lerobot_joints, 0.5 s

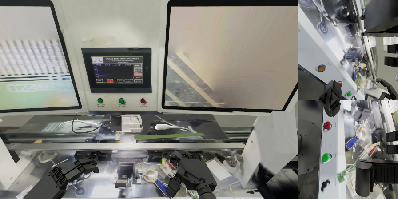R joints -115 103 -156 125 94 56 55, 388 -112 173, 6 43 -90, -87 46 16, 124, tips -60 -28 152, -102 -169 146, -78 -190 142, -6 -90 64. L joints -71 -115 -144 97 -112 -108 -71, 341 253 181, 22 -52 -82, 91 -20 37, 122, tips -61 50 146, -91 187 128, -71 215 121, -11 105 32. Torso joints 32. Base. Camera 50 1 743, 87 -1 -50, -1 -100 0
{"right_j1.pos": -114.8, "right_j2.pos": 103.5, "right_j3.pos": -156.4, "right_j4.pos": 124.9, "right_j5.pos": 94.3, "right_j6.pos": 55.7, "right_j7.pos": 54.7, "right_grip.pos": 100, "right_thumb_x.pos": -60.4, "right_thumb_y.pos": -28.2, "right_thumb_z.pos": 151.9, "right_index_x.pos": -102.5, "right_index_y.pos": -169.0, "right_index_z.pos": 146.1, "right_middle_x.pos": -78.2, "right_middle_y.pos": -189.7, "right_middle_z.pos": 142.4, "right_ring_x.pos": -5.7, "right_ring_y.pos": -90.0, "right_ring_z.pos": 63.6, "left_j1.pos": -70.5, "left_j2.pos": -114.8, "left_j3.pos": -144.4, "left_j4.pos": 96.7, "left_j5.pos": -112.4, "left_j6.pos": -107.8, "left_j7.pos": -70.7, "left_grip.pos": 95, "left_thumb_x.pos": -61.1, "left_thumb_y.pos": 50.2, "left_thumb_z.pos": 145.9, "left_index_x.pos": -91.5, "left_index_y.pos": 186.8, "left_index_z.pos": 127.7, "left_middle_x.pos": -71.1, "left_middle_y.pos": 214.9, "left_middle_z.pos": 121.3, "left_ring_x.pos": -11.0, "left_ring_y.pos": 104.6, "left_ring_z.pos": 32.0, "t1.pos": 32.1, "forward.pos": 0.0, "left.pos": 0.0, "turn_left.pos": 0.0}

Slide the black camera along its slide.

{"right_j1.pos": -114.8, "right_j2.pos": 103.5, "right_j3.pos": -156.4, "right_j4.pos": 124.9, "right_j5.pos": 94.3, "right_j6.pos": 55.7, "right_j7.pos": 54.7, "right_grip.pos": 100, "right_thumb_x.pos": -60.4, "right_thumb_y.pos": -28.4, "right_thumb_z.pos": 151.9, "right_index_x.pos": -102.9, "right_index_y.pos": -169.6, "right_index_z.pos": 146.0, "right_middle_x.pos": -78.7, "right_middle_y.pos": -190.3, "right_middle_z.pos": 142.2, "right_ring_x.pos": -5.6, "right_ring_y.pos": -90.0, "right_ring_z.pos": 63.9, "left_j1.pos": -70.5, "left_j2.pos": -114.8, "left_j3.pos": -144.4, "left_j4.pos": 96.7, "left_j5.pos": -112.4, "left_j6.pos": -107.8, "left_j7.pos": -70.7, "left_grip.pos": 96, "left_thumb_x.pos": -61.1, "left_thumb_y.pos": 50.2, "left_thumb_z.pos": 145.9, "left_index_x.pos": -91.8, "left_index_y.pos": 187.3, "left_index_z.pos": 127.6, "left_middle_x.pos": -71.3, "left_middle_y.pos": 215.2, "left_middle_z.pos": 121.1, "left_ring_x.pos": -11.0, "left_ring_y.pos": 104.6, "left_ring_z.pos": 32.2, "t1.pos": 32.1, "forward.pos": 24.4, "left.pos": -1.2, "turn_left.pos": -0.1}
